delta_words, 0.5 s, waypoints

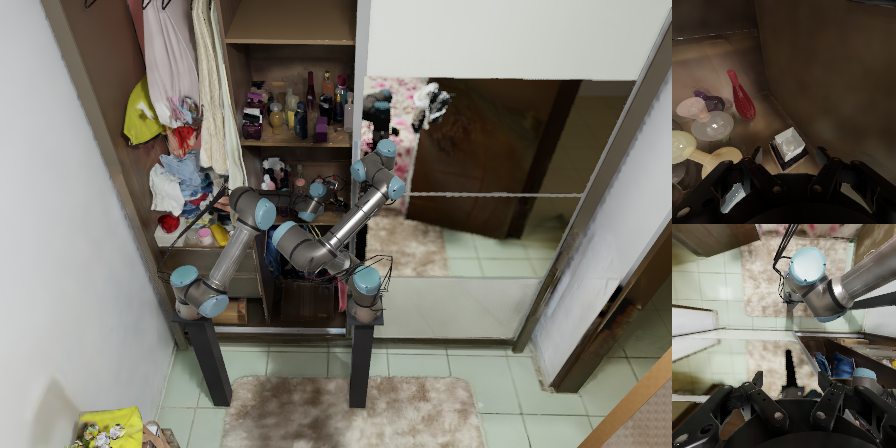R 205 1362 1558, 1 99 17, -100 1 -1, 88. L 31 1720 1926, 35 77 53, 84 -1 -54, 87. Camera 1796, 1 70 72, 100 -1 0

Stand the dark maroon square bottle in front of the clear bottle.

R near 1 tipaway 0 L right 9 down 34 away 12 tipaway 0 open 1
